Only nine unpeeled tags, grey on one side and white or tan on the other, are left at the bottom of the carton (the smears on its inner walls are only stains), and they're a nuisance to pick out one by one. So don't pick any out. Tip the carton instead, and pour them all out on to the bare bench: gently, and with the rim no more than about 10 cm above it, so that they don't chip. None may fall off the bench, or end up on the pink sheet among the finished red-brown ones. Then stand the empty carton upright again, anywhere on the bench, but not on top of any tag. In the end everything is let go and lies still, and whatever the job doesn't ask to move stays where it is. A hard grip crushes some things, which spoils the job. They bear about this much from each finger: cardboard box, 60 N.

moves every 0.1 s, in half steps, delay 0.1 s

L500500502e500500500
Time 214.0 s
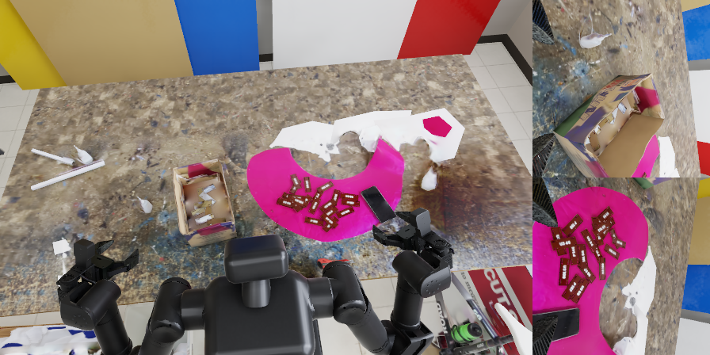C560 R596771361463559572589499546094e591781264 L378774341527560576595497469095e397783246

L500500506e498500502
L501500514502502502500e498500504
L505500522e496500506
L505500528504504502500e494500508
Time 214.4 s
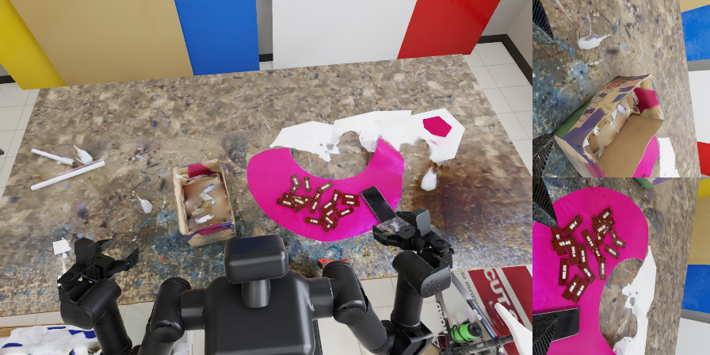C560 R596771361463559572589499546094e591781264 L378774343526559576595498469095e396782246

L506500534506504504500e494502510
L508500540508504504500e493502512
L514498547508506504500e489500516
L514496551508506504500e485498517
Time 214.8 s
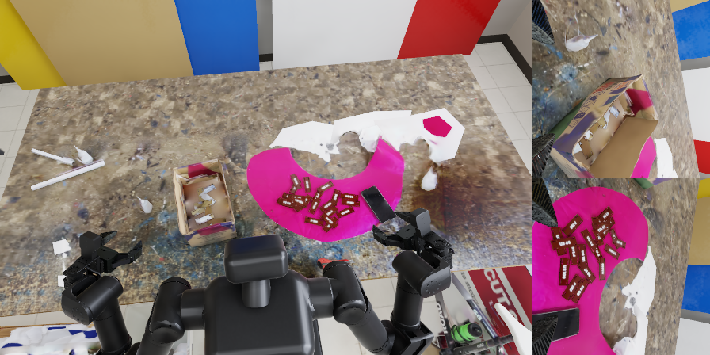C560 R596771361463559572589499546094e591781264 L379774350527557578594502466095e395782248

L517494557510506502500e485498519
L521492559510504502500e485498519
L525492561510504502500e483498521
L531488564512506503500e483496521
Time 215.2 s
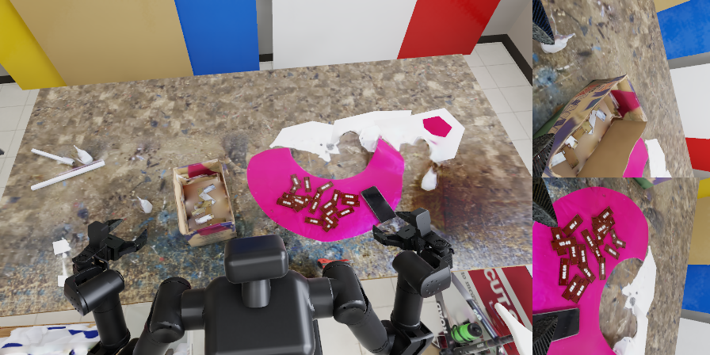C560 R596771361463559572589499546094e591781264 L382772362527552581593507464095e392782252

L533486566514504503500e485496521
L535486566514502501500e483496523
L541484566512504499500e481494525
L543482564512502497500e481492527
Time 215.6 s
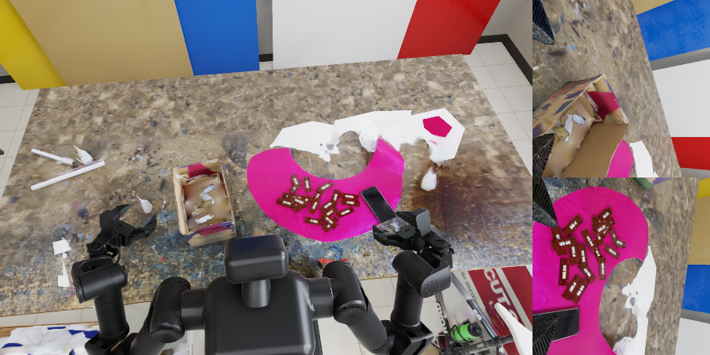C560 R596771361463559572589499546094e591781264 L389770375528544585593511464095e389781256

L545480562512500497500e481494527
L545482556510500494500e483492525
L546482554510498494500e483492525
L544484550508496492500e483490525
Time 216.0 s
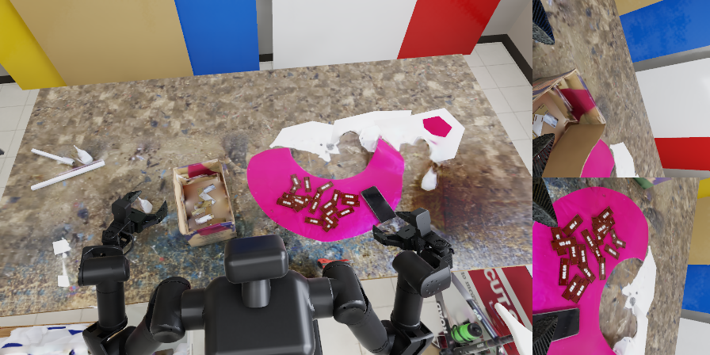C560 R596771361463559572589499546094e591781264 L397766387528536589593511466095e385780261

L546486544506496490500e483490525
L540488540504492490500e483488525
L538494536502492490500e483488523
L537498532500492490500e483488523
